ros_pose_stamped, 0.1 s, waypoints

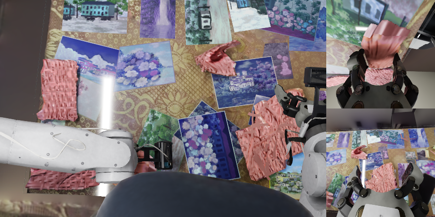R 462 -238 206, 82 13 -56, 15 -99 0, 121. L 222 134 14, 0 -1 -100, -97 -24 0, 73. Camera 179 28 1029, 21 4 -98, 20 -98 0
right_pose: {position: {x: 0.4624, y: -0.2375, z: 0.2058}, orientation: {x: -0.881, y: -0.065, z: -0.467, w: 0.037}}
right_gripper: {position: 0.1206}
left_pose: {position: {x: 0.2219, y: 0.1340, z: 0.0143}, orientation: {x: 0.787, y: -0.617, z: 0.003, w: 0.001}}
left_gripper: {position: 0.0731}

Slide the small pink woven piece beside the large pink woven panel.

left_pose: {position: {x: 0.2070, y: 0.1371, z: 0.0123}, orientation: {x: 0.784, y: -0.621, z: -0.003, w: 0.000}}
left_gripper: {position: 0.0725}
